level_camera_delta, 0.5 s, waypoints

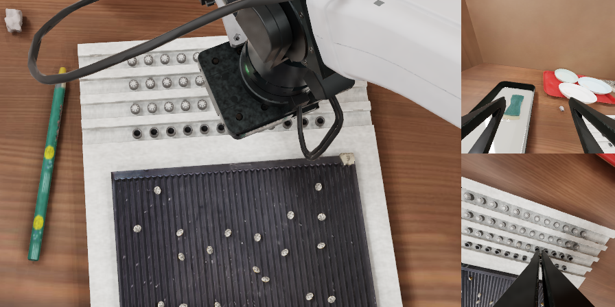R 77 695 288, -3 99 14, 92 -3 40, 5. L -254 552 242, -3 9 100, 99 -11 4, 95. Camera 730, 7 94 33, 100 -7 0

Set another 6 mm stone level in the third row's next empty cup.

R492497508498495502496 L500500500500500500500
